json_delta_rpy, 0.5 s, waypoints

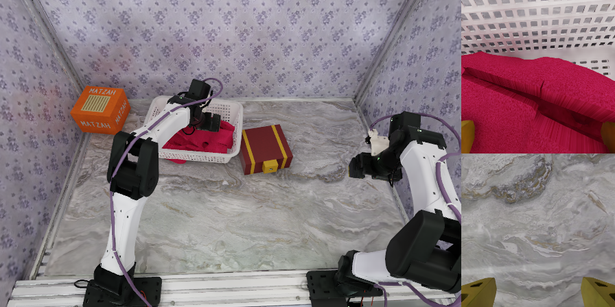R 265 -392 170, 25 -3 -97, -14 -99 0, 60. L 541 103 95, 52 -9 -85, -18 -98 -1, 90. Camera -122 35 848, 57 -4 -82, -4 -100 2

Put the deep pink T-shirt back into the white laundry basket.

{"right": {"position": {"x": 0.1, "y": 0.2, "z": 0.1}, "rotation": {"roll": 0.3, "pitch": -0.1, "yaw": -0.2}, "grip": 0.65}, "left": {"position": {"x": -19.6, "y": -2.9, "z": -7.6}, "rotation": {"roll": 0.3, "pitch": 4.0, "yaw": -1.4}, "grip": 0.96}}
